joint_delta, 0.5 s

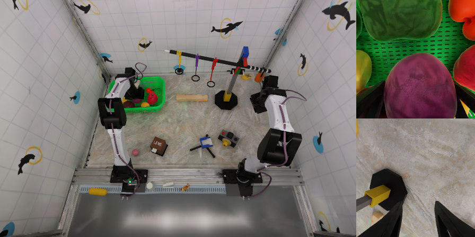R joints -14 87 74 -53 0 60, 347 -392 167, 41 -11 -91, -89 -29 -36, 37. L joints -1 128 109 -58 0 0, 484 307 67, 22 0 -98, 0 -100 0, 72. Camera -177 1 945, 50 4 -87, 1 -100 -4

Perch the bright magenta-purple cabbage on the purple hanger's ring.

R500500500500500500499 L428326468481478469495
